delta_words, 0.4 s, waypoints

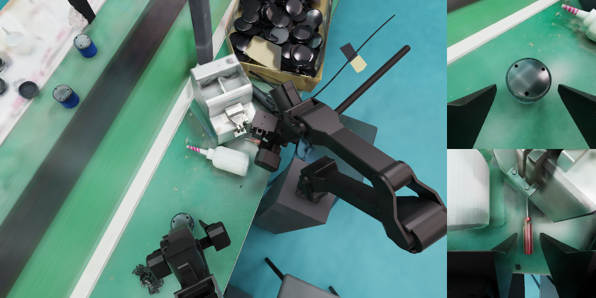R 106 756 278, -38 92 13, 34 1 94, 30. L -99 740 32, -28 73 62, 91 0 42, 84. Camera 783, 0 95 32, 100 0 0

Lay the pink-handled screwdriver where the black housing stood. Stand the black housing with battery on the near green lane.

R left 2 down 14 away 1 tipaway 0 close 24 L left 6 down 16 away 13 tipaway 0 close 34
